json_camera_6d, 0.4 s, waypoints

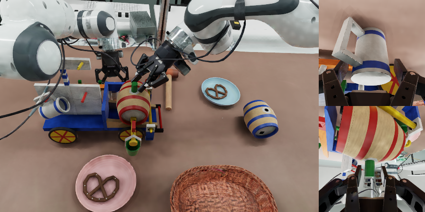R -73 -72 719, -71 70 12, 57 66 -48, 40. L -203 -73 954, 4 94 33, 97 -12 23, 74. Camera 745, 10 -66 -75
{"right": {"position": [-0.073, -0.072, 0.719], "rotation": [0.418, 0.273, 0.866, 0.569, 0.664, -0.484], "gripper": 0.040}, "left": {"position": [-0.203, -0.073, 0.954], "rotation": [-0.254, -0.311, 0.916, 0.967, -0.117, 0.228], "gripper": 0.074}}

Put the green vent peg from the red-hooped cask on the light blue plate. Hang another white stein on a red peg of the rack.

{"right": {"position": [-0.074, -0.074, 0.721], "rotation": [0.424, 0.271, 0.864, 0.568, 0.664, -0.487], "gripper": 0.036}, "left": {"position": [-0.203, -0.072, 0.954], "rotation": [-0.253, -0.312, 0.916, 0.967, -0.116, 0.228], "gripper": 0.070}}
